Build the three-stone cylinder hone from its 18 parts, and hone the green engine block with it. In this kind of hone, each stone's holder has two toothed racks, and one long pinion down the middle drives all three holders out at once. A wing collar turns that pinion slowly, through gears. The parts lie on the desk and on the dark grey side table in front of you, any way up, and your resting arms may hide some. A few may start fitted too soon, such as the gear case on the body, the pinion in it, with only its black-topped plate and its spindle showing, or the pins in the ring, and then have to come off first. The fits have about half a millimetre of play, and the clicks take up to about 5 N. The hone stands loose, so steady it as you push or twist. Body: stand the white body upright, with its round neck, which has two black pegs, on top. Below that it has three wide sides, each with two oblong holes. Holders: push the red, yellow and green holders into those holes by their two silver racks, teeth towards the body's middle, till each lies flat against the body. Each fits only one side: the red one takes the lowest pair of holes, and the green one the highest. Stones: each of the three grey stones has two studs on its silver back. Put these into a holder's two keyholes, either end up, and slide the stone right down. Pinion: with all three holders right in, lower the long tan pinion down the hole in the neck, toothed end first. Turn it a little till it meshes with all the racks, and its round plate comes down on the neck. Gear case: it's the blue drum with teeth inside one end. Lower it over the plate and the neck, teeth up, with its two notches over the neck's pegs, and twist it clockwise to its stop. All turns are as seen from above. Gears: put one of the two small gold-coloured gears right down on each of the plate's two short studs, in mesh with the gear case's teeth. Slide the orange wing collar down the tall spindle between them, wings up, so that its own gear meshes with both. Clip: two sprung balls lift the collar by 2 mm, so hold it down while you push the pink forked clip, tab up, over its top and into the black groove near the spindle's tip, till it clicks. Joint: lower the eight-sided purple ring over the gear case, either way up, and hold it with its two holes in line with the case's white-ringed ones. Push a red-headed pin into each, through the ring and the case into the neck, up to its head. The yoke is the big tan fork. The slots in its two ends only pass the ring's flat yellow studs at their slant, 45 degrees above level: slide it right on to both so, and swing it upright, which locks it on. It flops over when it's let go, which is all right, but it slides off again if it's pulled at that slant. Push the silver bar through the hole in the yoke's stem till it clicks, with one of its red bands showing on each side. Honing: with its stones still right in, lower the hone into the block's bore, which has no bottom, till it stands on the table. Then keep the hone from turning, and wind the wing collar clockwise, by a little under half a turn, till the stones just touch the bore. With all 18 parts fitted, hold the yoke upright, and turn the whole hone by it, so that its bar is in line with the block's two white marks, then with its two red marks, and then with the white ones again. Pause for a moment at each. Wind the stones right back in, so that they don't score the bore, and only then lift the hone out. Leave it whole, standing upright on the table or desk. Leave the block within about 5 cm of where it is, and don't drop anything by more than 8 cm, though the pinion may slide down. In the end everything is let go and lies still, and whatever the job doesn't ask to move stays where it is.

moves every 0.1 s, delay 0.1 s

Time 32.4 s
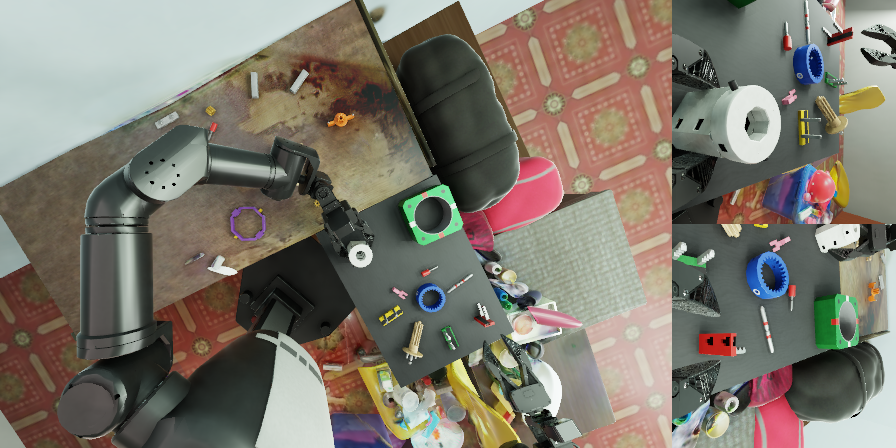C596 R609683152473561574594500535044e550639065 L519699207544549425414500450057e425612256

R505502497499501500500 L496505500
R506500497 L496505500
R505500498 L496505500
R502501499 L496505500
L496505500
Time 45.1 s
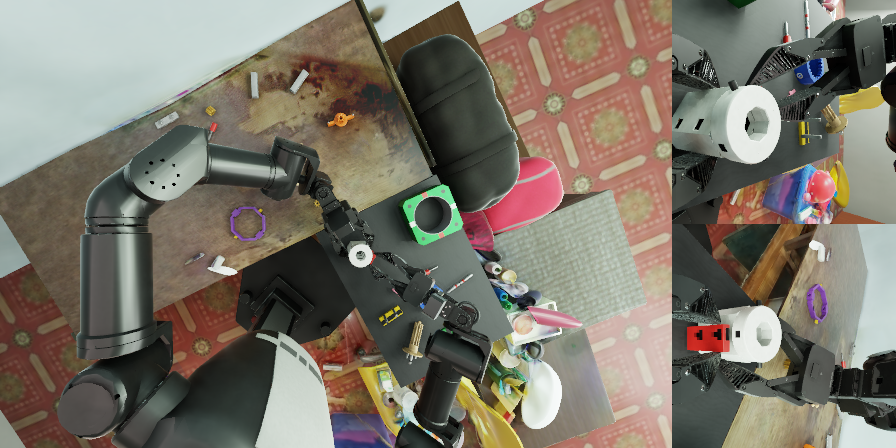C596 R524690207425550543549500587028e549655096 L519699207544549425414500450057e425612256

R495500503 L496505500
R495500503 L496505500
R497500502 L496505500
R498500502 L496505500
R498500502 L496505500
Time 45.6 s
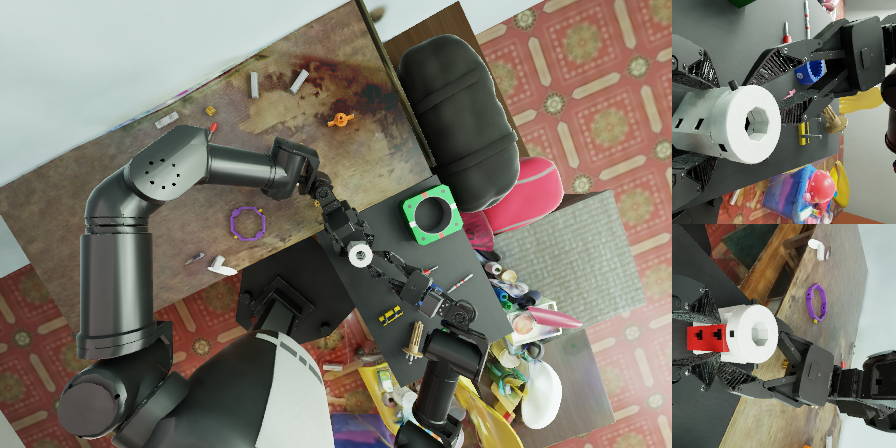C596 R523690207425550543549500587028e549655097 L519699207544549425414500450057e425612256

R498500502 L496505500
R498500501 L496505500
R498500501 L496505500
R498500502 L496505500
R498500502 L496505500
R498500501 L496505500
R498500501 L496505500
R498500501 L496505500
R498500501 L496505500
R498500501 L496505500
R499500501 L498502500500500500490
R500500500 L500500500
R500500500500500500514 L500500500500500500514
R500500500500500500511 L500501500500500500510
R500500500500500500509 L500501500500500500508
L501498499
L501497499
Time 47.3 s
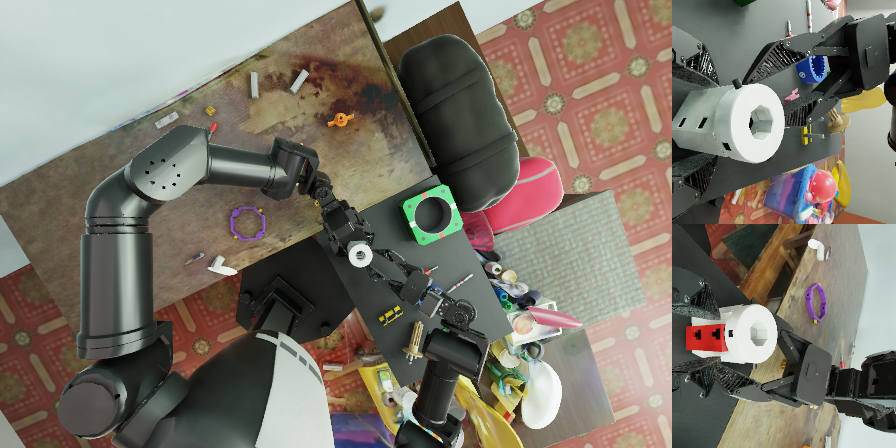C596 R523690208425550543549500587037e549655097 L518700208544550425413500450065e425613256

L501497499
L502498501
R505498498 L499496504
R508496496 L497494508
R511494494 L495493510
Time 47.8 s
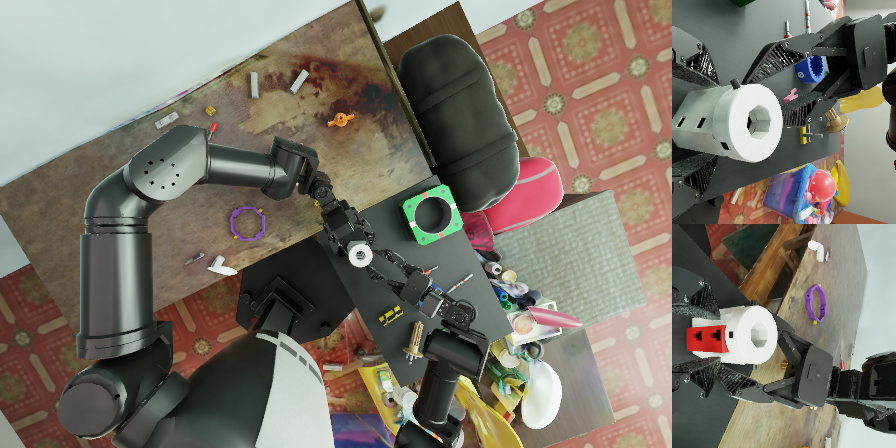C596 R523690207424550542549500587037e549655097 L518699208544549425413500450065e425612256

R512492493 L494493511
R510493494 L494494509
R507495492 L496495508
R506495489 L496495506
R506495487 L496495507
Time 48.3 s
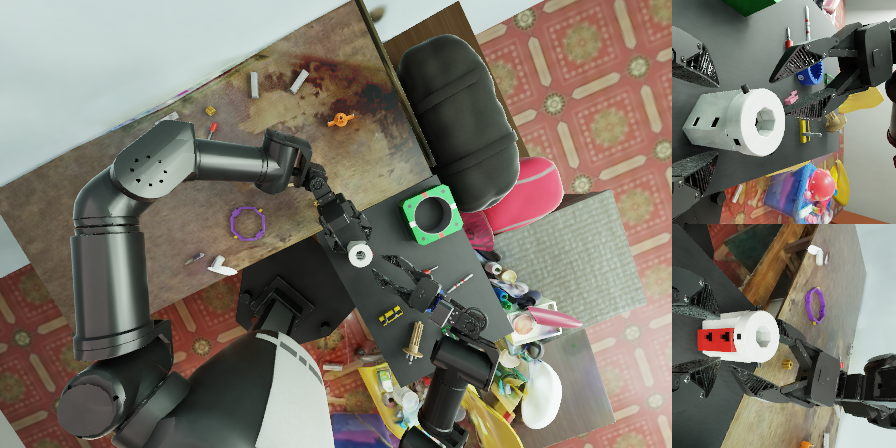C596 R527686204425550542549500587037e551653094 L515696212544549425413500450065e422610257

R506494487 L496495507
R505495489 L497496506
R504496489 L497496505
R503496487 L497497505
R503496485 L497497505
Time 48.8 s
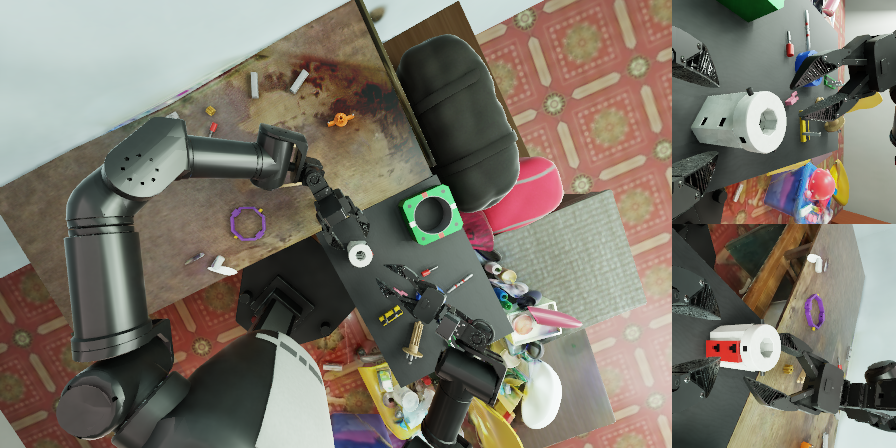C596 R530683198425550543549500587037e552651089 L514695215544549425413500450065e420609257

R503495485 L497497505
R502495485 L497497506
R503495486 L497497507501500500500
R503496486 L497497506
R503496486 L496497509502501500500
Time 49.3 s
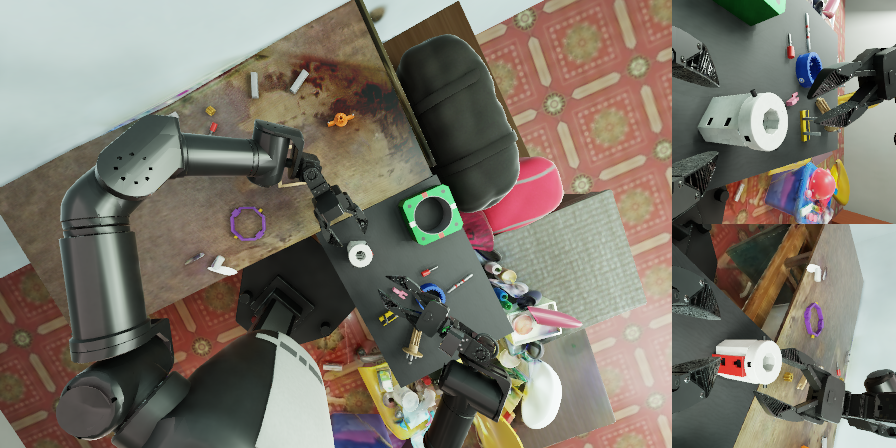C596 R531681191425550543549500587037e552648082 L513693218544550425413501450065e419608257

R502496485 L494497512504502500500
R502495485 L494497515505502500500
R502496485 L494497514504502500500
R502498491 L494499515505503500464
R501500497 L494499515506503500464
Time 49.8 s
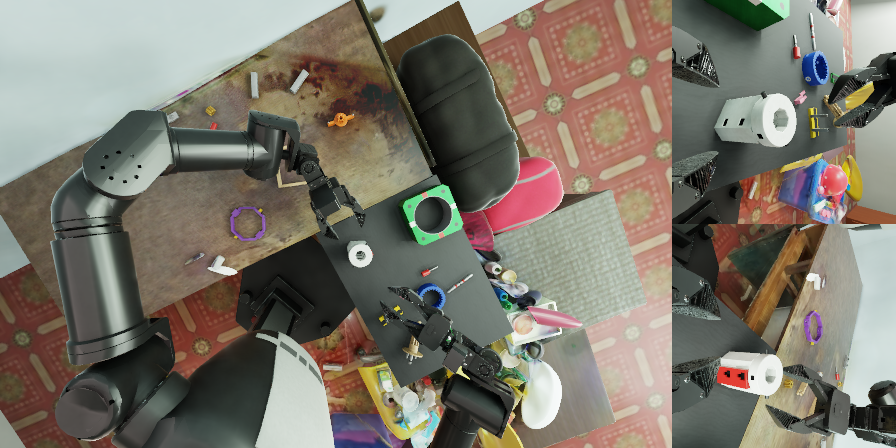C596 R532678185425550543549500587037e552645076 L510692223541555427411504454062e417606257

L495499515506503500472
L494499515506503500489
L494499515506503499500
L496499511504502499500
L496500511504502500500
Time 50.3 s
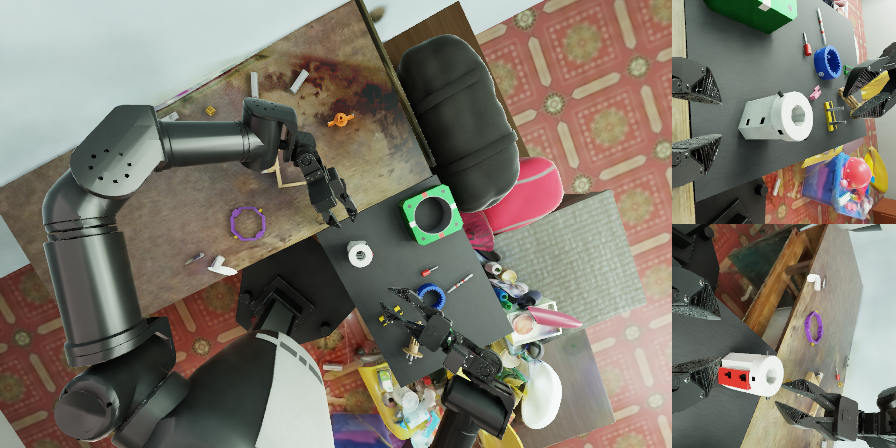C596 R532678184425550543549500587037e552645076 L507692230537562431409509459031e417603258

L494500513505503500500
L495499515506503500500
L494500516506503500500
L494500515506503500500
L495500513506502500500
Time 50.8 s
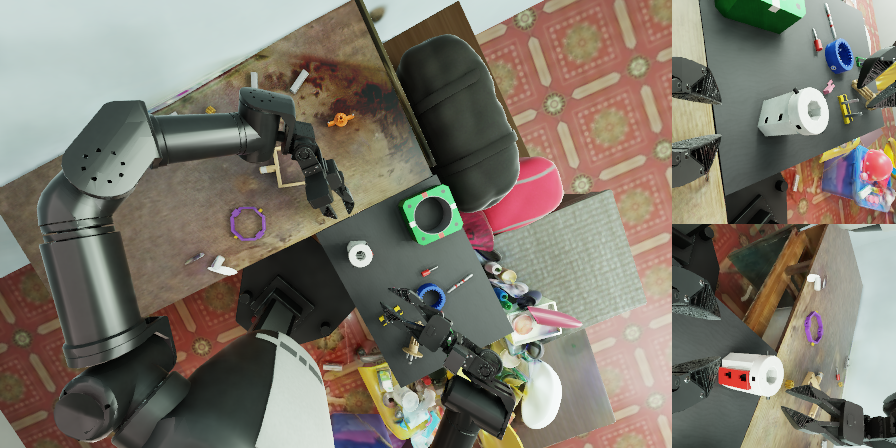C596 R532678184425550543549500587037e552645076 L505692236533568435407513466031e416601258

L496499513506502499500
L495499514506503499500
L495499515506503500500
L494499515506503500500
L494499515506503500500
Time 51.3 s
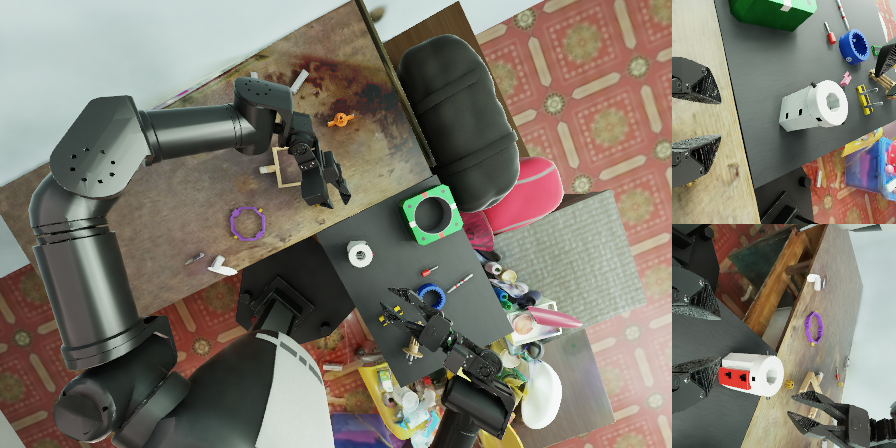C596 R532678184425550542549500587037e552645076 L502692243531575441405517472031e416599258

L495500513505503500500
L496500513505503499500
L495500513506503500500
L495499514506503500500
L495499515506503499500
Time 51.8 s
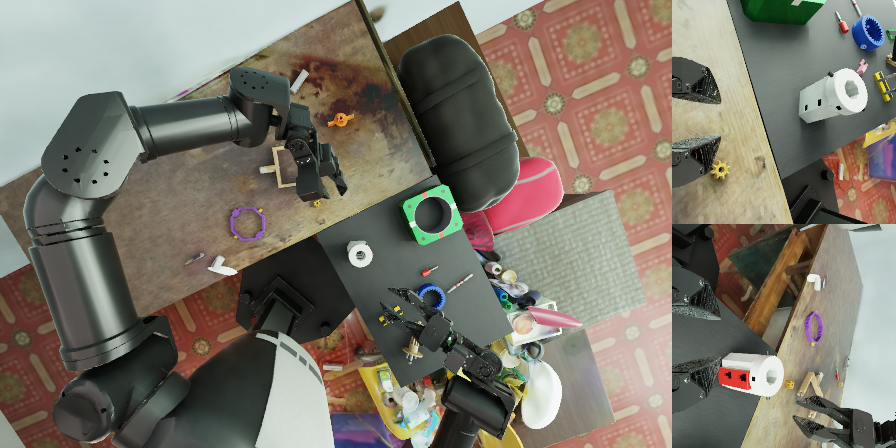C596 R532678184425550542549500587037e552645076 L500692250528580447404520480031e415597258

L494500516506503500500
L495499513505502500500
L495499512506502499500
L495500513506503499500
L495499514506503500500
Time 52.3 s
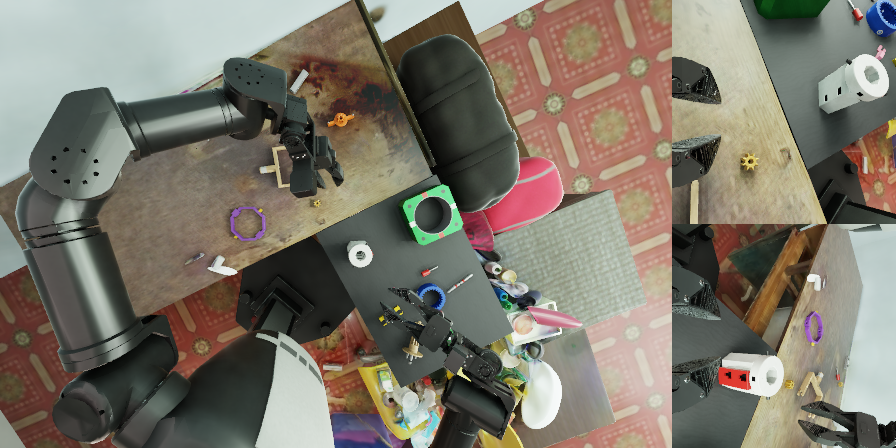C596 R532678184425550542549500587037e552645076 L497693257526585455403522487031e414596258

L495499515506503500500
L496499514506503499500
L496499513505503499500
L495499513505503500500
L495499515506503500500
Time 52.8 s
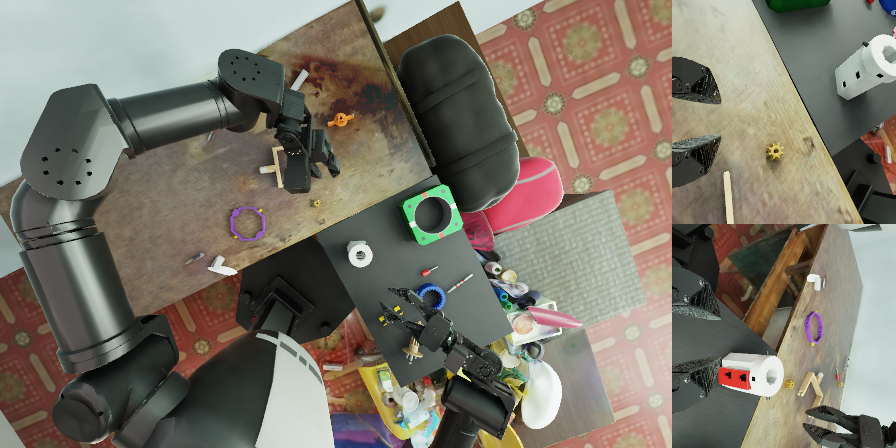C596 R532678184425550542549500587037e552645076 L494693263523589462403524496031e414594258

L496499514506503499500
L495499514506503499500
L495499515507503500500
L496499513506502500500
L496499512505502499500
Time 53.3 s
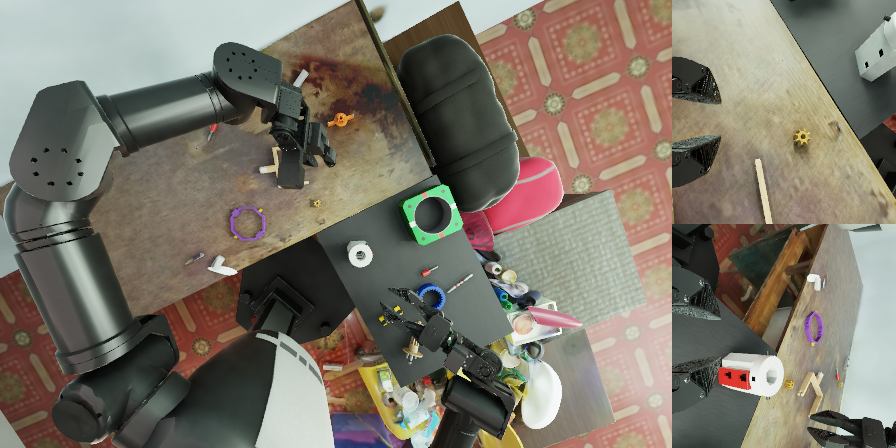C596 R532678184425550542549500587037e552645076 L492693270522593471403524504031e413593258

L495500513505503499500
L495499514506503499500
L495499515506503500500
L495499514506503500500
L496499512505502499500
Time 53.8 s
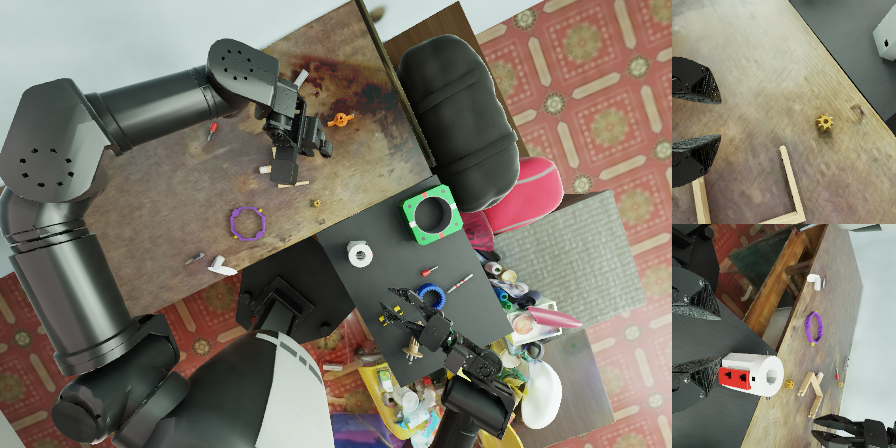C596 R532678184425550542549500587037e552645076 L489693277521596480404523512031e412592258

L496499511505502499500
L495499513506503500500
L495499514506503500500
L495499514506503499500
L494499514506503499500
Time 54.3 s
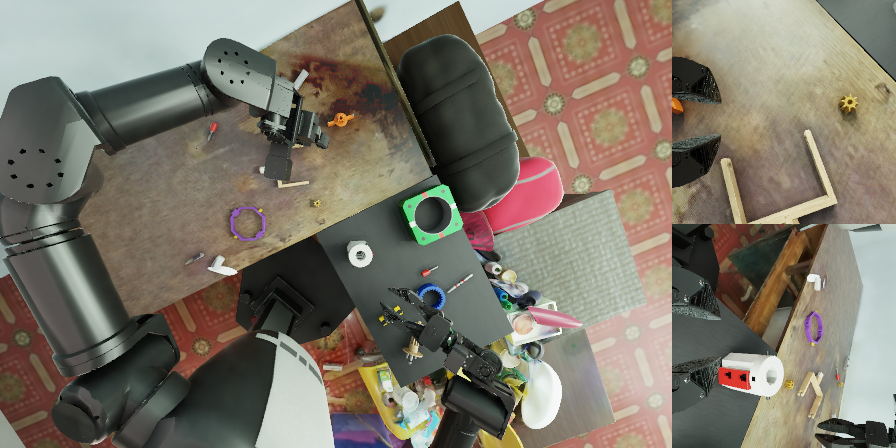C596 R532678184425550542549500587037e552645076 L487693284520597489405522520031e411590257

L496499511505503499500
L496499510505503500500
L495499512505503500500
L495499513506503499500
L494500514506503499500
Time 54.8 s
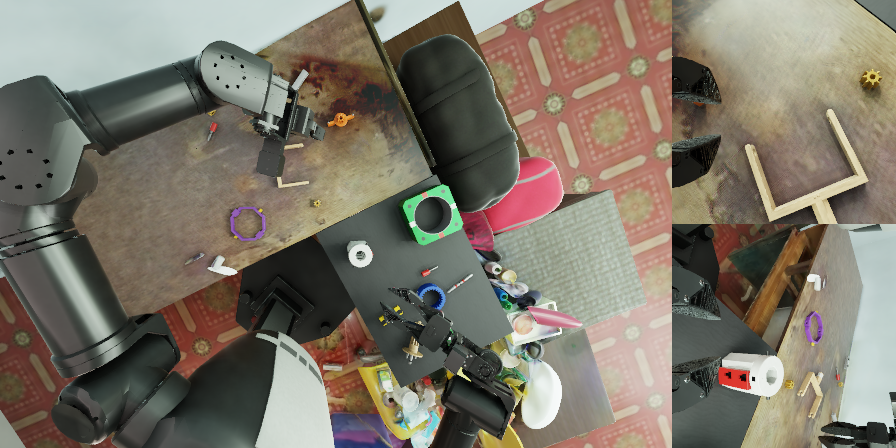C596 R532678184425550542549500587037e552645076 L484693291521598498406520528031e409590257

L495499513506503499500
L496499512505503500500
L496499511505503500500
L495500513506503500500
L495499513506503499500
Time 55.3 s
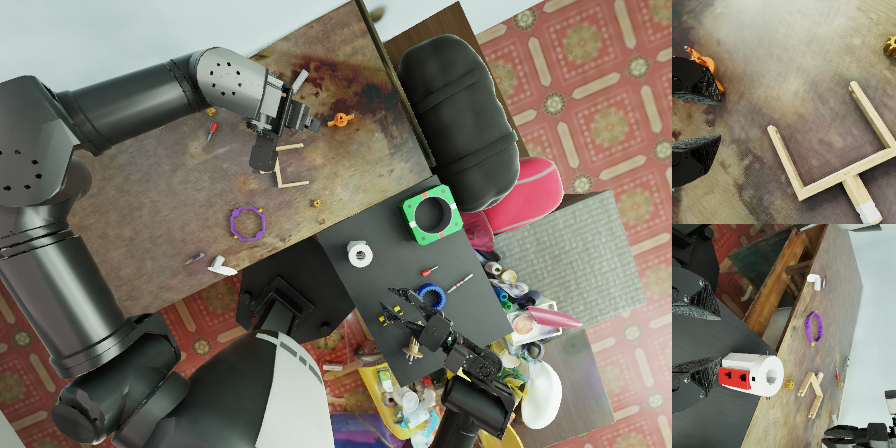C596 R532678184425550542549500587037e552645076 L482693298521597507408517535031e407589257

L495499513505503499500
L495499514505503499500
L495500512505502500500
L495500512505502500500
L495500512506503499500
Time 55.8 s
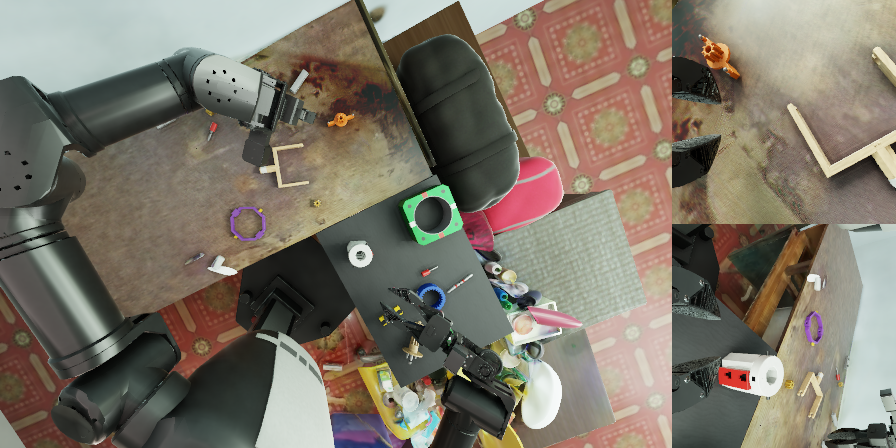C596 R532678184425550542549500587037e552645076 L479693304523596516410514542031e404589256

L494499514506503499500
L494500512506503500500
L495499513506503500500
L496500510505503499500
L496499511505502499500
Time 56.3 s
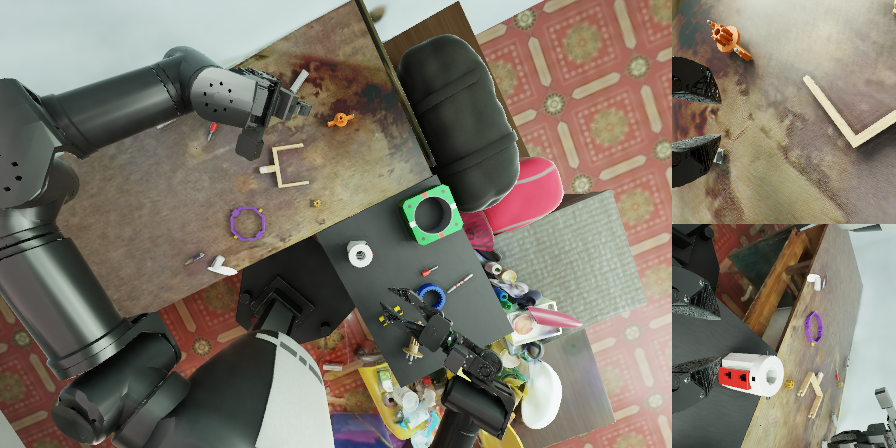C596 R532678184425550542549500587037e552645076 L477692311524594525413510549031e402589256

L496500510504502500500
L497500509504502500500
L496499510504502500500
L496500508503502499500
L497500507503502499500
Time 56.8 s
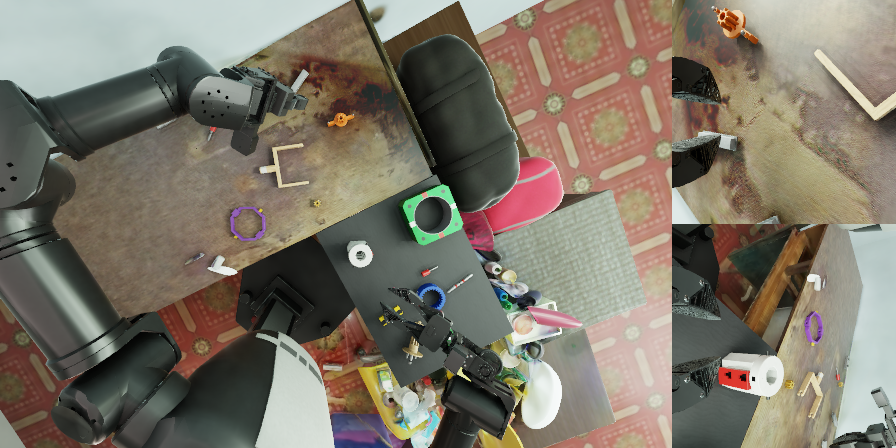C596 R532678184425550542549500587037e552645076 L475692316526591531415506553031e400590255

L497500506503501500500
L498500505503501500500
L498500506
L497500505502501500500
L498500504
